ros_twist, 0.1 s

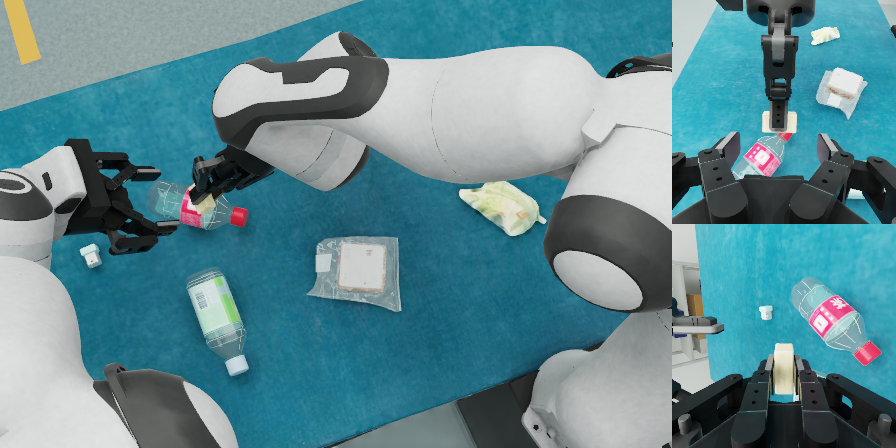R 463 138 159, 1 70 -71, -1 -71 -71, 16. L 462 197 198, -1 -71 -70, -100 1 1, 70. Camera 60 100 1191, 27 -10 -96, -39 -92 -1

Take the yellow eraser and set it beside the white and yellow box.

right_twist: {linear: {x: 0.000, y: 0.000, z: 0.000}, angular: {x: 0.00, y: 0.00, z: 0.00}}
right_gripper: {position: 0.000}
left_twist: {linear: {x: 0.000, y: -0.061, z: -0.053}, angular: {x: 0.00, y: 0.00, z: 0.00}}
left_gripper: {position: 0.070}
